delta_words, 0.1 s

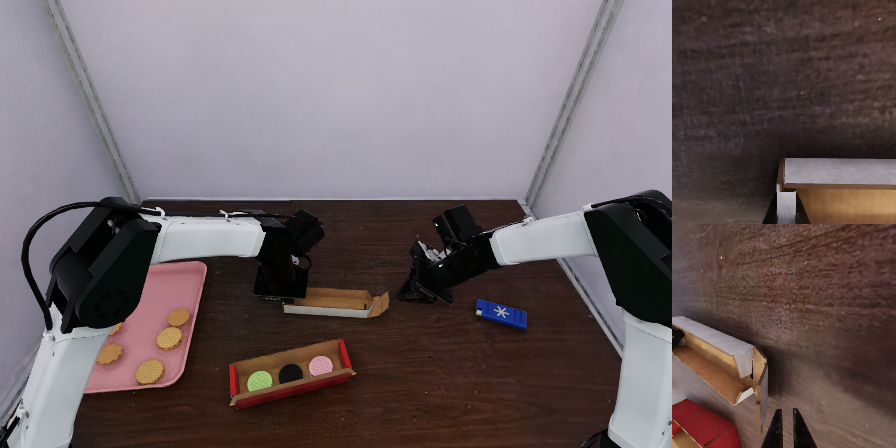R 140 625 516, -64 75 15, 76 65 1, 7. L -107 646 526, 0 96 26, 100 2 -8, 8. Camera 665, 0 64 77, 100 0 0

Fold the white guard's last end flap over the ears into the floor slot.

R right 5 down 16 near 8 tipnear 1 ccw 1 tipright 1 close 1 L right 0 close 8
